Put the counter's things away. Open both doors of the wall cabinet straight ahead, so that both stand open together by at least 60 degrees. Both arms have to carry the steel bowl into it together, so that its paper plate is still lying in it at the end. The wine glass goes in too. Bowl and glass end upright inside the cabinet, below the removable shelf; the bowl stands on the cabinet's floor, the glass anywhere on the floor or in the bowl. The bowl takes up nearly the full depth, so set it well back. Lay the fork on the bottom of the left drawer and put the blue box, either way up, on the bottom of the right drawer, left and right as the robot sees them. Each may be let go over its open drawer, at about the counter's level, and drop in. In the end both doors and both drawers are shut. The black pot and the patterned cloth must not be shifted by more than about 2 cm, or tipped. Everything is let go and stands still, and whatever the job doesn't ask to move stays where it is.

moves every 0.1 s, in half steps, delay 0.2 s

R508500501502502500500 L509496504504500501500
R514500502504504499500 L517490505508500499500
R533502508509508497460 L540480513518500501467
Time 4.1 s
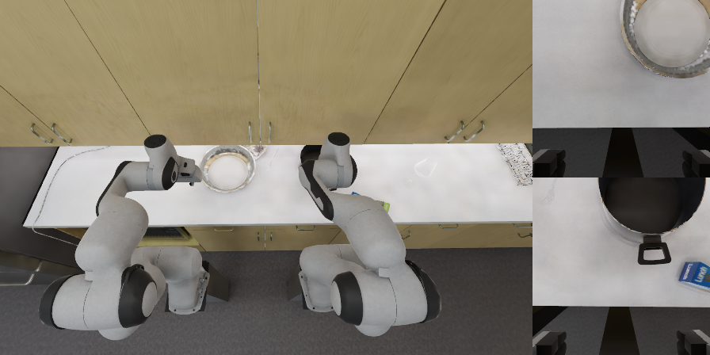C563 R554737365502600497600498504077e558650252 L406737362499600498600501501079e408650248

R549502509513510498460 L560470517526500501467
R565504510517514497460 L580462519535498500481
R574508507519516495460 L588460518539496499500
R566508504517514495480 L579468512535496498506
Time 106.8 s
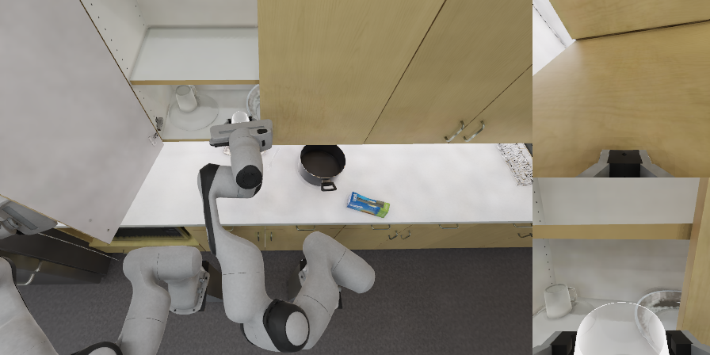C563 R471667391485529594599499516060e499690238 L349667313579523557521403510000e394686210

R461486534e470510541
R470486529e476506534
R473488526
R475490524
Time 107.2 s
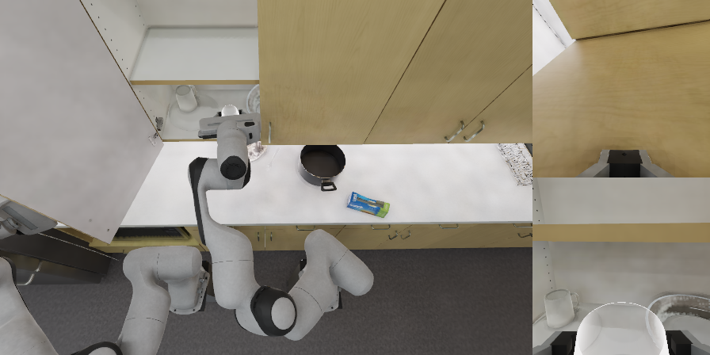C563 R462667398487529595599499514060e493691246 L349667313579523557521403510000e394686210

R480488521
R485488516
R489488514
R490488512
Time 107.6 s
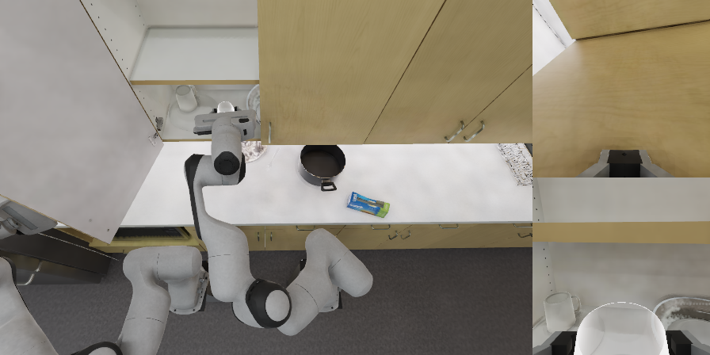C563 R459667401488529595599499513060e490692250 L349667313579523557521403510000e394686210

R489490514
R489490514
R494490511
R497490506
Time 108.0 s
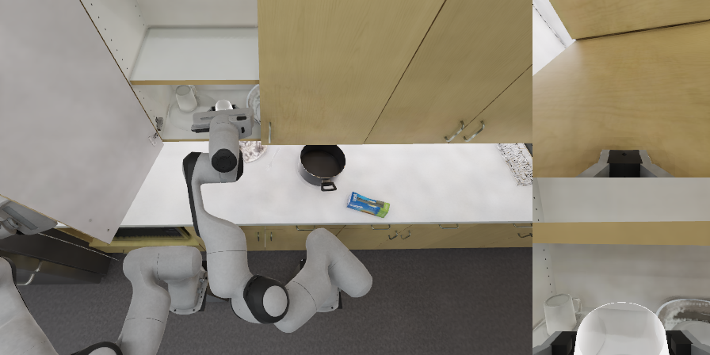C563 R457667403488529595599499513060e489692252 L349667313579523557521403510000e394686210

R500488502
R500488498
R500490498
R502490498
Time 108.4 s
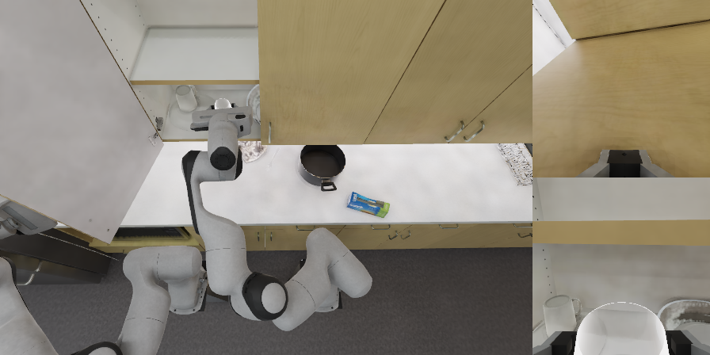C563 R456667405488529595599499513060e488691254 L349667313579523557521403510000e394686210

R502490498
R504490499
R504492499
R504494499
R502498498
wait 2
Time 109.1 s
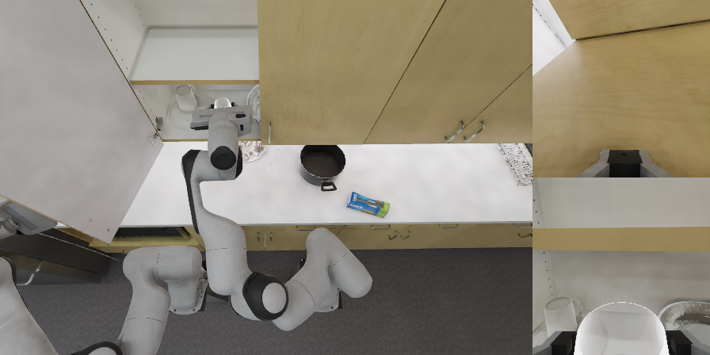C563 R456666405487528595599500513060e489691254 L349667313579523557521403510000e394686210

hold
R499502506
R498504512
R497506530
R494508546
R488514565
R486516579
R483514582
